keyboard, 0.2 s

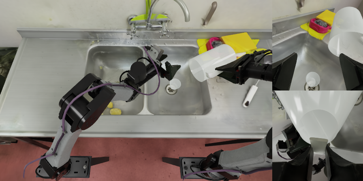R 347 540 316, -54 63 56, 38 78 -51, 23. L 160 577 389, 79 -13 60, 55 -26 -79, 86. Camera 864, 0 92 39, 100 0 0

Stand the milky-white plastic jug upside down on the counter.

R> d13 f6 w3 i3 l7 x23 L> d10 f21 w2 k2 q1 j3
